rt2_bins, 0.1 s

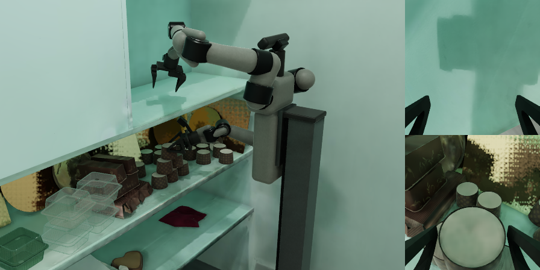R 412 110 158, 76 54 -35, 58 -81 0, 74. L 395 151 430, 29 2 -96, -66 -72 -22, 89. Camera -742 1469 858, 55 -76 -34, -81 -59 0

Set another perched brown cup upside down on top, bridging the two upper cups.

0 120 122 131 129 126 128 44 128 128 128 128 128 128 3
